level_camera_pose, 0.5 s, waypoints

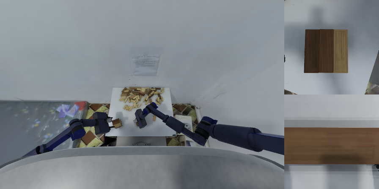R -36 945 178, -25 96 -9, -35 0 94, 65. L -237 792 145, 47 87 17, 35 0 -94, 68. Base. Head 0 63. Camera 964, 1 89 45, 100 -1 0
R491736295475596491465500594065 L441698286547587517535500406068 B500500500 E500500

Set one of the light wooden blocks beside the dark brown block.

R491736295475596491465500594082 L441698286547587517535500406067 E500499
